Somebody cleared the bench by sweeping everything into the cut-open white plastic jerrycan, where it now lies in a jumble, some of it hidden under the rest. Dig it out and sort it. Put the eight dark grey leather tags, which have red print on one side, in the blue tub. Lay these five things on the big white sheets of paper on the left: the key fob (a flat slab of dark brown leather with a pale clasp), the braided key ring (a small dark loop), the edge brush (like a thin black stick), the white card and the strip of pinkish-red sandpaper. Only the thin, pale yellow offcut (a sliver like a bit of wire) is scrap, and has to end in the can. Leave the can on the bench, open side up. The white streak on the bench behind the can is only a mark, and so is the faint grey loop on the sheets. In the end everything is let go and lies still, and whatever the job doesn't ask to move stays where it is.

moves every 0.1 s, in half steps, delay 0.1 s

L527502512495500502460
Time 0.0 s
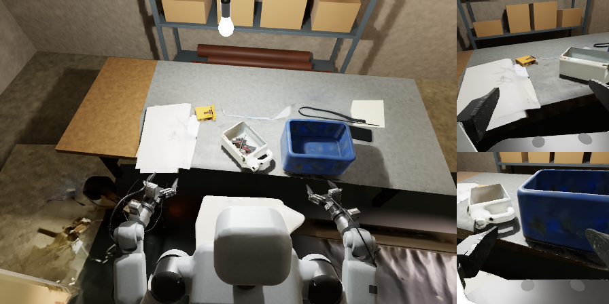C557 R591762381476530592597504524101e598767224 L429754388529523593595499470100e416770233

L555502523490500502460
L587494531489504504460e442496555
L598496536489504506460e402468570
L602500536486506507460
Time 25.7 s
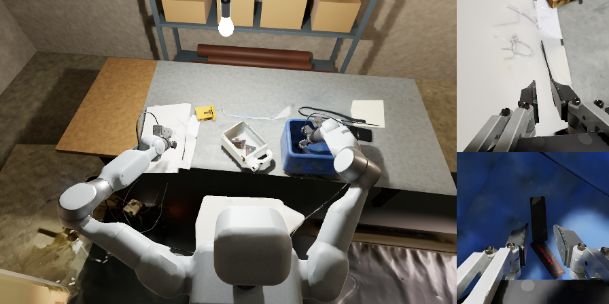C557 R593800453483593531588501547033e600684350 L425778444507581558599500488017e381690321

hold
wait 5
R500470500504502502500
R500438500507504503500
R500394500512508508500
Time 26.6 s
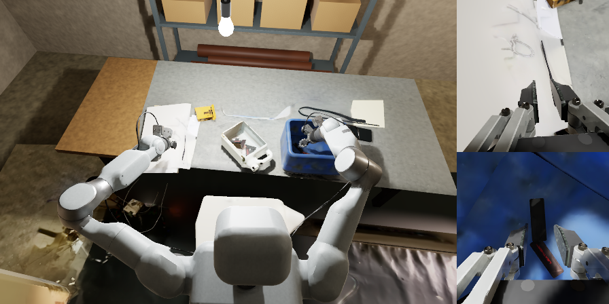C557 R594796453483593533589500547034e601681348 L425778444507581558599500488017e381690321

R498372499514510508500
R490360498516512509500
R482360496517512510500
R456370495516514509500
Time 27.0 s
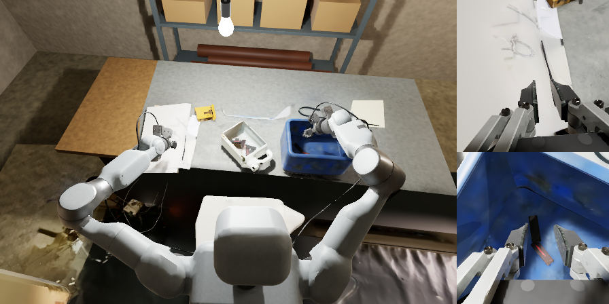C557 R594771454482588544592500539034e606667337 L425778444507581558599500488017e381690321

R434380496514518508500
R390426496509518509500
R364470495504518506500
R350518491497518503500
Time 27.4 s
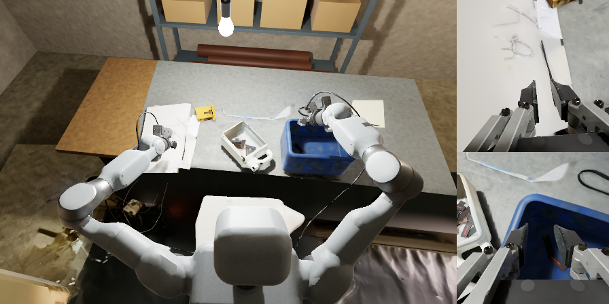C557 R580751455485582555597502524034e606656329 L425778444507581558599500488017e381690321

R355536496495520502500
R364558495493520501500e448528556
R368568495490522502500e458552564
R367576497489524506500
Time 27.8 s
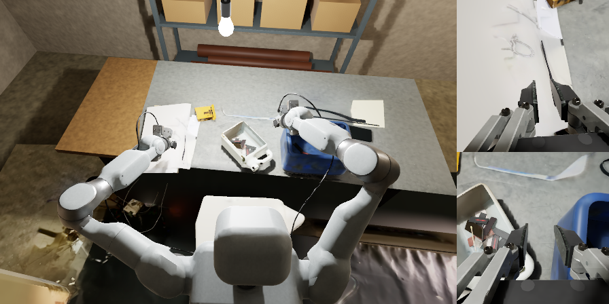C557 R553758455494584554600503507034e594657338 L425778444507581558599500488017e381690321

R369574502489522504500
R380574503489524504500e476634577
R378574502490526508500e461642570
R396562501491518509500
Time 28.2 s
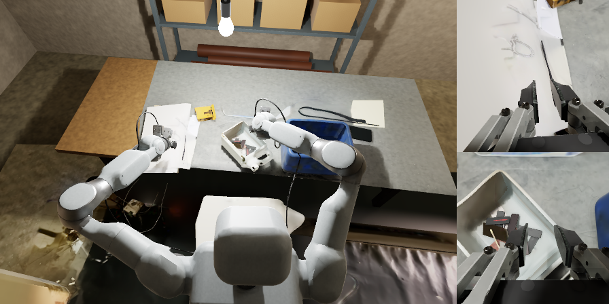C557 R529773455503588548599504488034e586676352 L425778444507581558599500488017e381690321

R422546502492514507500
R473520507497510503500e478542514
R489506504e500522504
hold
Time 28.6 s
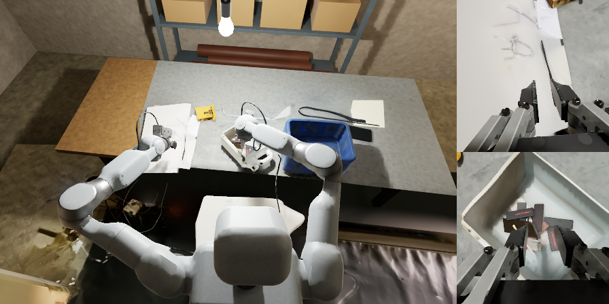C557 R515780455503590544598506480034e577689359 L425778444507581558599500488017e381690321

R504500502
R504500500
R504500500
hold
hold
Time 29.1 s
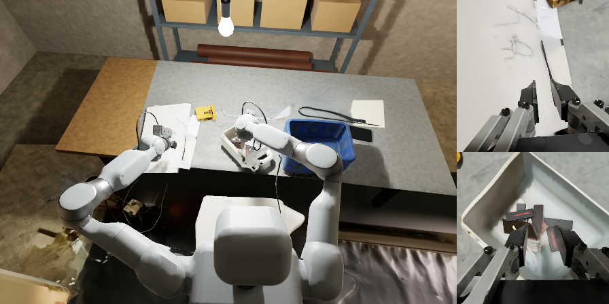C557 R516780455503590544598507479034e577690359 L425778444507581558599500488017e381690321

hold
R501522512503502497500
R502542525507504494500
R501566531510506492500e476576515
R503570537511508490500e474594514
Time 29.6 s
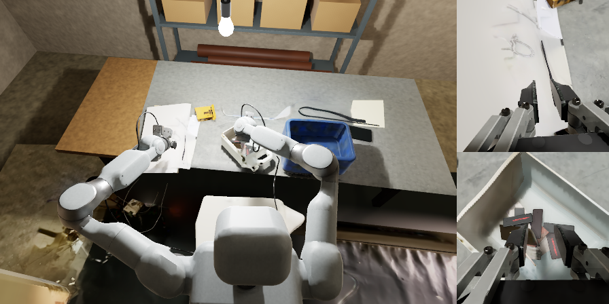C557 R517785459507588548597504478034e575694360 L425778444507581558599500488017e381690321

R499580532508508493500
R499576537510508493500
R506566536510508492500e457574503
R510562531508506493500e461574498
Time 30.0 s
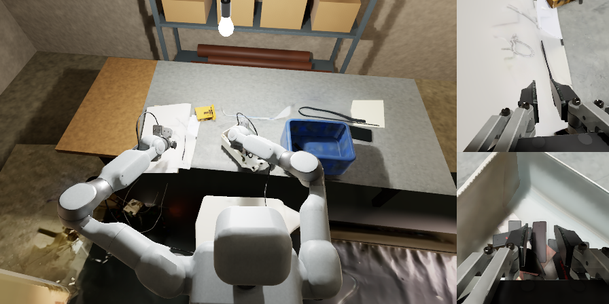C557 R517799467515583554596500474034e568709362 L425778444507581558599500488017e381690321

R501550513
R501532507
R501512507
R501508503
